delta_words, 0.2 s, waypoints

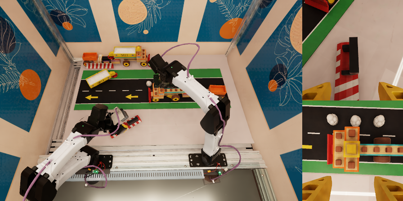R 62 732 529, -1 89 45, 100 -1 5, 46. L -152 835 345, 61 69 38, 52 2 -86, 50. Camera 943, 0 87 50, 100 0 0

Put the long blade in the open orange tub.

R up 14 tipaway 2 tipleft 1 open 1 L right 3 down 12 away 2 tipnear 1 ccw 1 close 1
